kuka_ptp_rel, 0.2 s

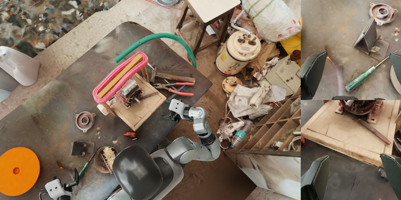R joints 18 -28 -59 -57 25 62 71, 167 -226 126, 70 43 -56, 50 -86 -3, 63. L joints -6 48 53 -42 2 86 -82, 223 288 141, 76 -28 -59, -32 -95 3, 82. Camera 66 -58 1008, 20 -15 -97, -64 -77 -1

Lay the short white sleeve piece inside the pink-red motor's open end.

R: PTP_REL {A1 2.59, A2 1.20, A3 3.15, A4 -0.47, A5 1.39, A6 -4.04, A7 -3.24}
R: GRIP(61.3)
